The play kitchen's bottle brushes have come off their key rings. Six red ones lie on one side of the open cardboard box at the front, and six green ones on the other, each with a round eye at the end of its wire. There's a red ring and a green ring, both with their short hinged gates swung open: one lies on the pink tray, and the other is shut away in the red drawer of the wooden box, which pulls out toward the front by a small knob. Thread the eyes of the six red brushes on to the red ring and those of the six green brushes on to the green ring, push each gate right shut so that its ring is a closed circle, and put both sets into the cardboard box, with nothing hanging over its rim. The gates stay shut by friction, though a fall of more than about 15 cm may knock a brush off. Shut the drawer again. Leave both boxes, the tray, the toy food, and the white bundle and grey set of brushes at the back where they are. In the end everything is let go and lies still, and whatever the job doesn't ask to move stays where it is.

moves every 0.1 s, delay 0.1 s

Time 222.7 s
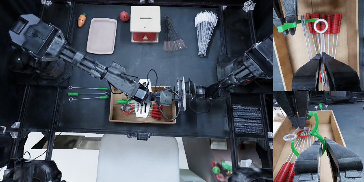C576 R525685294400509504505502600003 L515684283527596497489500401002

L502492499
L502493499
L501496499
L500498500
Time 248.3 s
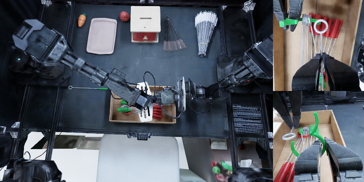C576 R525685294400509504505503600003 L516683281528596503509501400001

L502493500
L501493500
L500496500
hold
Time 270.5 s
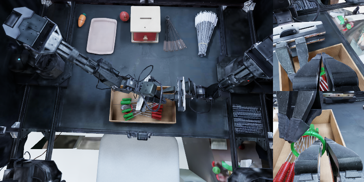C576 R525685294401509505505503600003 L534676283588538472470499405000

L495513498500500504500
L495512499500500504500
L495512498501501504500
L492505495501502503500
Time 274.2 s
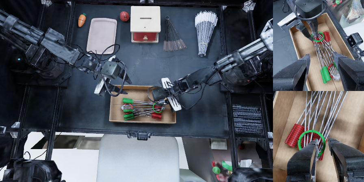C576 R524698286446582480470503595016 L495658293575558470464499407038

hold
hold
hold
hold
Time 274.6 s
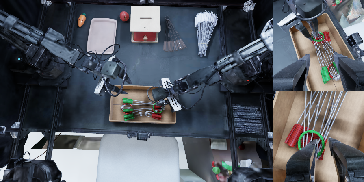C576 R524698286446582480470503595016 L495658293575558470464499407038

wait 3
R504491502
R508482503
R510470504
R512465505
R518454507500501499500
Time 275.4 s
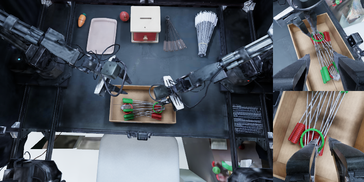C576 R526691286446582480469503595016 L495658293575558470464499407038

R522444509501501497500
R537450517503500493500
R551460525505500489500
R558470531506500487500
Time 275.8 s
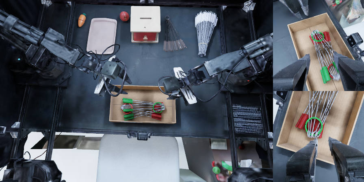C576 R536674290451585482470503595016 L495658293575558470464499407038

R562479534507500485500
R550488529506501487500
R537494522505501490500
R520500513503501494500
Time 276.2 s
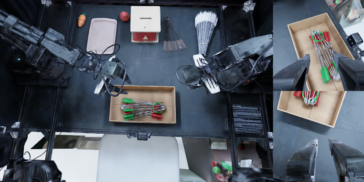C576 R556665299465593487469501595016 L495658293575558470464499407038

R510504508502501496500
R504506506
R504506505
R503505505
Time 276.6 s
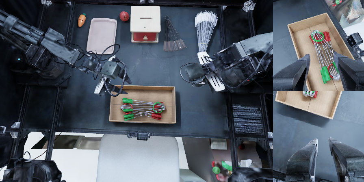C576 R558664299466593488470501595016 L495658293575558470464499407038

R503505504
R502504503
R501503502
R501502501
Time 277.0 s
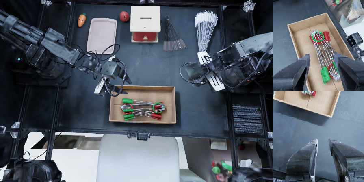C576 R558665300467594489470501595016 L495658293575558470464499407038

hold
hold
hold
hold
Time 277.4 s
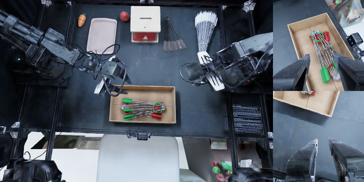C576 R559665301467594489470501595016 L495658293575558470464499407038

hold
hold
hold
hold
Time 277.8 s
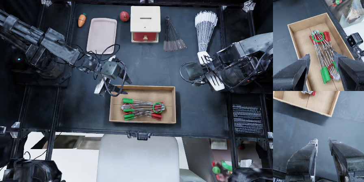C576 R559665301467594489470501595016 L495658293575558470464499407038

hold
hold
hold
hold
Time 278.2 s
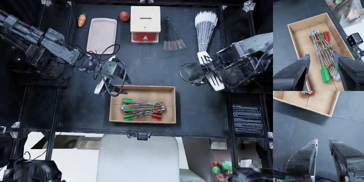C576 R559666301468594489470501595016 L495658293575558470464499407038

done
